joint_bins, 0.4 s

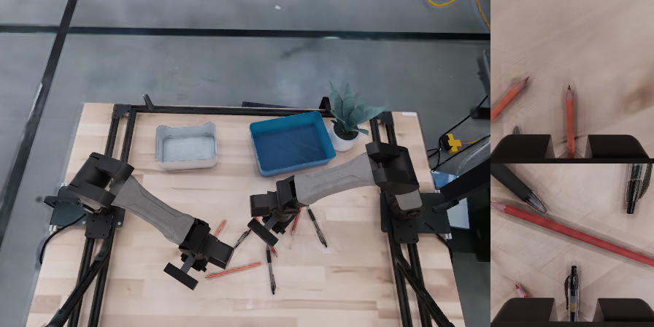R joints 2 121 81 -51 0 -43, 1 -109 12, 0 -1 -100, 66 75 0, 8. L joints -21 113 68 -45 0 96, -101 125 12, 0 -1 -100, 50 86 -1, 6. Camera -309 47 1031, 42 -2 -91, 1 -100 3

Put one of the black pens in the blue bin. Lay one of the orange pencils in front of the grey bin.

122 111 155 84 127 130 0 130 107 151 86 129 121 0
